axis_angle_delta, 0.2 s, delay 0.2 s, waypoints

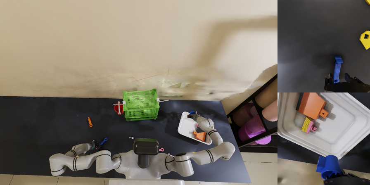R 440 -427 195, 57 3 -82, -17 98 -9, 6. L 190 391 56, 33 -21 -92, 59 81 3, 39. Camera -126 14 1422, 54 2 -84, 3 -100 -1

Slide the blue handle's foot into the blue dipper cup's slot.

right position: 0.0 0.0 0.0; rotation: -0.38 0.88 0.28 0.7; gripper: 0.0
left position: -1.4 1.6 0.6; rotation: 0.43 0.89 -0.14 3.4; gripper: 4.0
